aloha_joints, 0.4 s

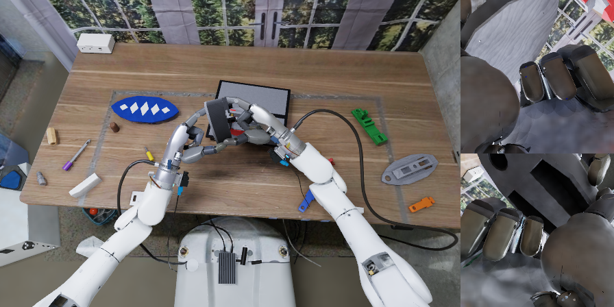R joints -45 -27 -30 -78 13 48 19, 482 18 254, -20 97 -11, -97 -22 -12, 95, tips -81 -111 226, -87 -228 224, -31 -144 132, -12 -150 120, 3 -158 114. L joints 61 35 30 -95 5 -35 25, 479 29 233, 23 -97 -6, 97 23 11, 88, tips -82 115 222, -85 222 220, -29 146 128, -12 151 121, 5 160 111. Camera 121 -9 855, 42 1 -91, 0 -100 -2
[1.067, 0.604, 0.531, -1.662, 0.081, -0.606, 0.441, 0.93, -0.082, 0.115, 0.222, -0.085, 0.222, 0.220, -0.029, 0.146, 0.128, -0.012, 0.151, 0.121, 0.005, 0.160, 0.111, -0.782, -0.471, -0.516, -1.366, 0.226, 0.840, 0.332, 1.00, -0.081, -0.111, 0.226, -0.087, -0.228, 0.224, -0.031, -0.144, 0.132, -0.012, -0.150, 0.120, 0.003, -0.158, 0.114]

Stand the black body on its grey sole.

[1.067, 0.604, 0.531, -1.662, 0.081, -0.606, 0.441, 0.48, -0.082, 0.115, 0.222, -0.085, 0.223, 0.220, -0.029, 0.146, 0.128, -0.012, 0.151, 0.121, 0.005, 0.160, 0.111, -0.785, -0.468, -0.519, -1.371, 0.222, 0.837, 0.329, 0.97, -0.081, -0.111, 0.226, -0.087, -0.228, 0.224, -0.031, -0.144, 0.132, -0.012, -0.150, 0.120, 0.003, -0.158, 0.114]
